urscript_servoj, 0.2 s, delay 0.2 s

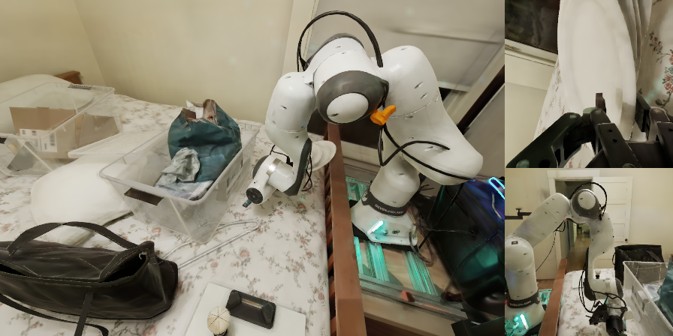R joints 25 48 -23 -132 -65 122 59, 358 -232 54, -20 -93 -30, -30 35 -89, 32. Camera 341 569 692, 16 -75 -64, -96 -26 7
servoj([0.4300, 0.8304, -0.4034, -2.2975, -1.1270, 2.1316, 1.0354])
rq_move(164)

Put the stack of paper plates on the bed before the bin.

servoj([0.4296, 0.8542, -0.4104, -2.2838, -1.1311, 2.1365, 1.0464])
rq_move(255)
